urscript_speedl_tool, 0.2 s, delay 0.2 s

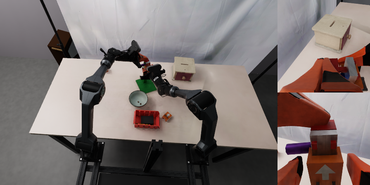R 76 745 671, -36 23 90, 93 1 37, 62. L 52 696 709, 84 42 33, 36 1 -93, 0. Camera 943, 2 84 54, 100 -2 0

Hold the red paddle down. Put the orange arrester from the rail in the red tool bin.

speedl(in_tool([0.002, 0.001, 0.001, 0.01, -0.01, 0.03]), a=5) # right
rq_move(244) # right
speedl(in_tool([-0.003, 0.000, 0.002, 0.00, 0.00, 0.00]), a=5) # left
rq_move(255) # left
